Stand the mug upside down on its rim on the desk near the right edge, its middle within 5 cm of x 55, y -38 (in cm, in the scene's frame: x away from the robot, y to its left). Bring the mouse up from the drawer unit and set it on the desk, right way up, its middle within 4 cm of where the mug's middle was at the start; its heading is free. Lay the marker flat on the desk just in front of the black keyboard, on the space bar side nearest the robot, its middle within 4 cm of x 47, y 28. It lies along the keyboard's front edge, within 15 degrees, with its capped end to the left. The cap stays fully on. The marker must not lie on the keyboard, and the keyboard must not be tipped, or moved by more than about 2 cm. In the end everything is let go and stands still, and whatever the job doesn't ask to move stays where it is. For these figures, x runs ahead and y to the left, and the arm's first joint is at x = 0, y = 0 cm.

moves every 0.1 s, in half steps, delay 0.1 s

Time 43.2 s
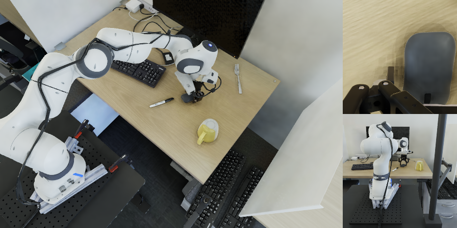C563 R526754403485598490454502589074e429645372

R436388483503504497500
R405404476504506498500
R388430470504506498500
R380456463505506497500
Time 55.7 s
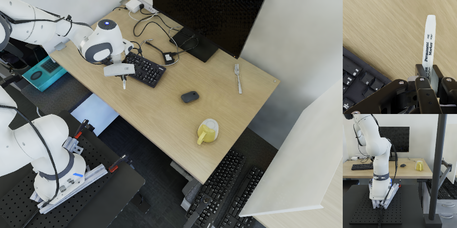C563 R434738423499600499403499477011e373600354

R444486542501444498490
R446484544501444498490
R445484545501444498490
R446484546501444498490
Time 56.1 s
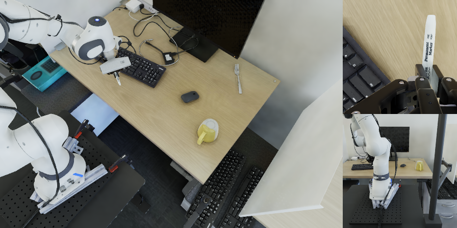C563 R423738429499600500413499451011e372600353

R446484546501444498490
R448486548500444497490
R450498545500444497490
R453512544500444497490
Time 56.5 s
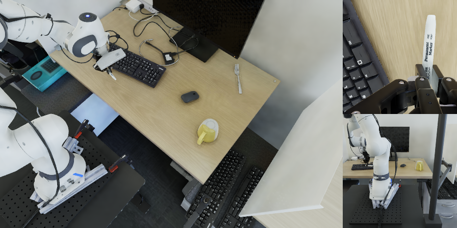C563 R414738434498600500427499432011e370600353

R472536534500454497490
R495554525498466496490
R515562520497476495490
R522560518498482496490
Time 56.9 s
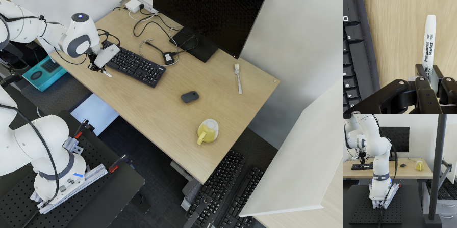C563 R407744437498600500443499418011e370602356

R520548519500488497490
R518540520500492497490
R518530520501494498490
R518526520
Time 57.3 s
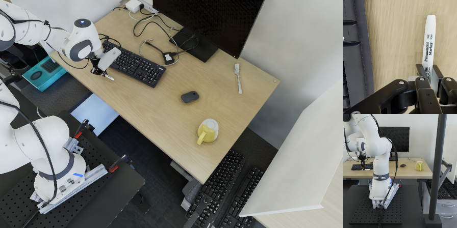C563 R407751437499600499448499415011e369606360

R516524518
R517522517501498498490
R517522517
R517522517500496500490
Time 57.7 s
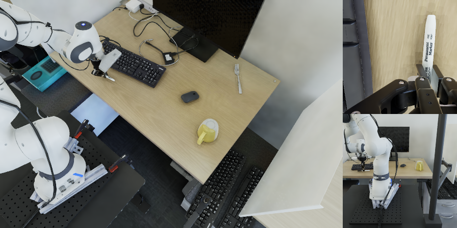C563 R407754437500600500449499414011e369608362

R517516517
R517512517
R517506517
R516504516
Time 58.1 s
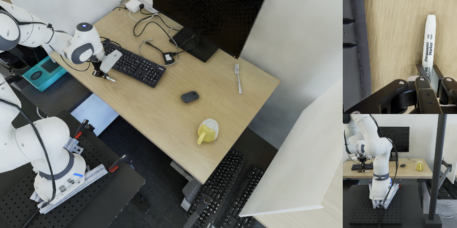C563 R408755437500600499450499413011e370609363

R514504514
R514504514
R514504514
R514504511
R509502508
R505502504
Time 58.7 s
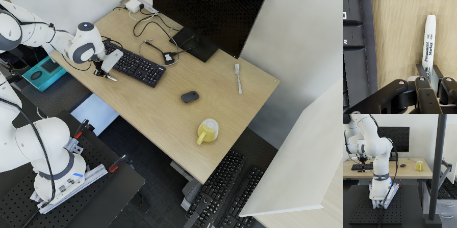C563 R410756439500600500450500413011e370610364

hold
hold
hold
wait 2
R498498499500502500533
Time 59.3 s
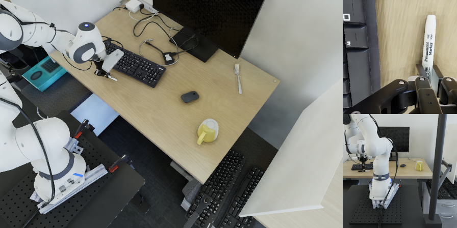C563 R410756439500600500450500413011e370610364

R498498499500502500533
R497480497500500500533
R497462497500500500523
R497428495500500500513
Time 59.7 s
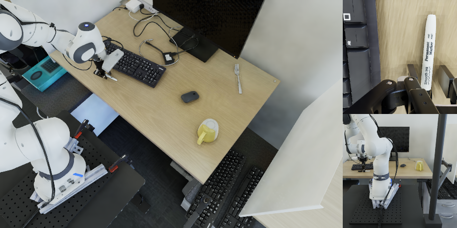C563 R410755440500600501450501414042e370609363

R495398491
R488378483
R483370476
R483388468496504502500
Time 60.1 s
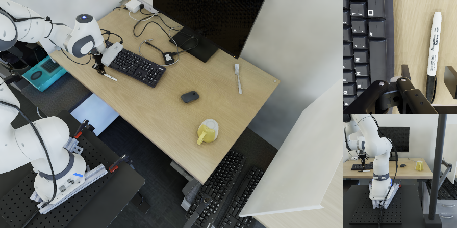C563 R411742443501600502451502413044e370605358

R483408460493504502500
R486442460493504502500
R489468460494502501500
R491484464493502499500
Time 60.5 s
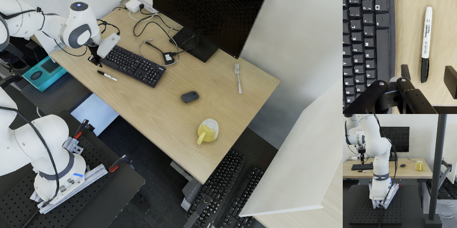C563 R409732442499600503451502413044e372599352

R494492466494502498500
R494492469494502498500
R494490472494504498500
R496490473494504498500
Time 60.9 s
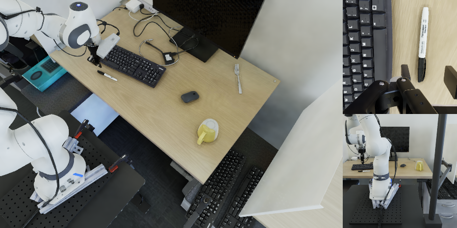C563 R409732442499600502450501413044e372598351

R496490473494502498500
R496490473
R496490473
R496490473
R496490473
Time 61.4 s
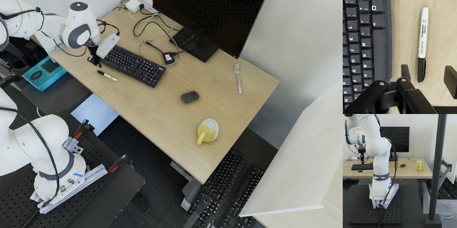C563 R409732441500600501450501413044e372598351

R493490476
R493490484
R495492491
R498494496
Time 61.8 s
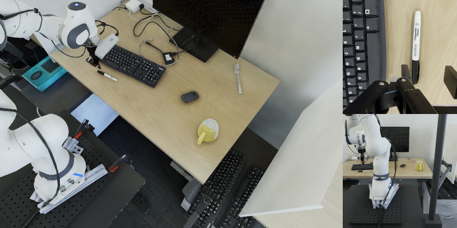C563 R409731439500600499450500413044e372597350

R500496497
hold
hold
hold
hold
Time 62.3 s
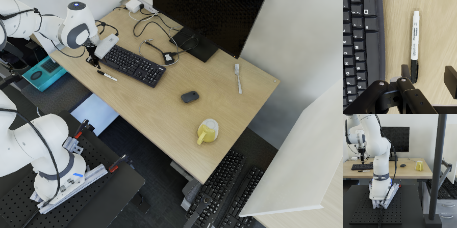C563 R409731438500600499450499413044e372597349

hold
hold
hold
hold
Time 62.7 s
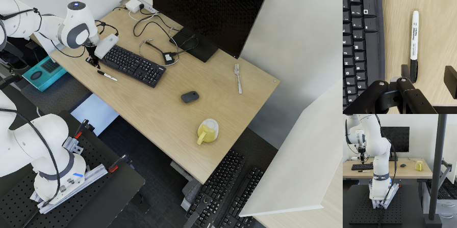C563 R408730438500600499450499414044e373596349

hold
hold
hold
hold
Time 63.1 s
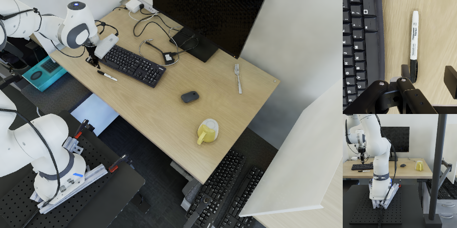C563 R408730438500600499450499414044e373596349

hold
hold
hold
hold
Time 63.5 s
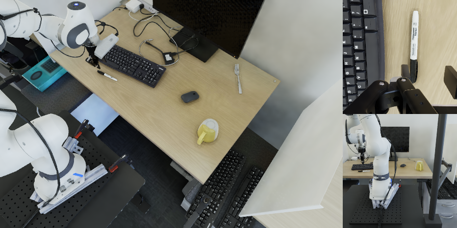C563 R408730438500600499450499414044e373596349

done
